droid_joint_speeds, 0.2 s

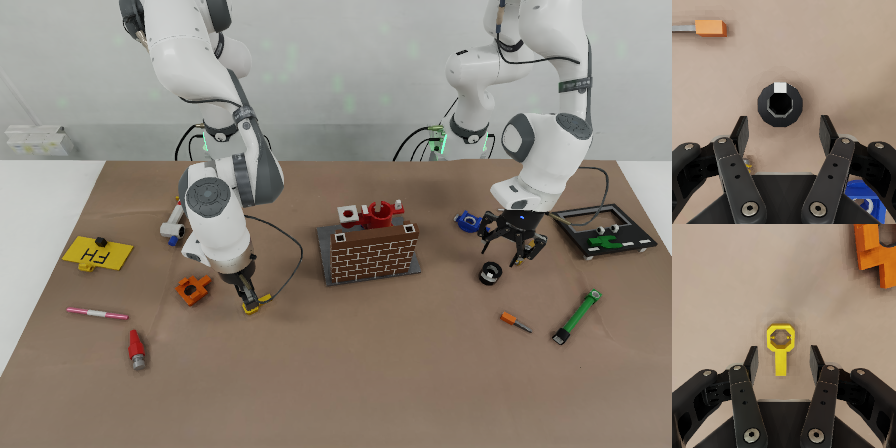R joints 9 27 6 -98 -3 125 78, 643 -237 60, 0 -1 -100, -88 -48 1, 53. L joints 8 0 -17 -137 -15 151 40, 550 350 77, 22 -14 -97, -54 -84 0, 65. Camera 1058 -40 876, -60 1 -80, 0 100 1

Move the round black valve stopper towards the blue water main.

[0.00, 0.00, 0.00, 0.00, 0.00, 0.00, 0.00, 0.40, -0.01, 0.00, 0.01, -0.01, 0.00, 0.00, 0.01, 0.25]
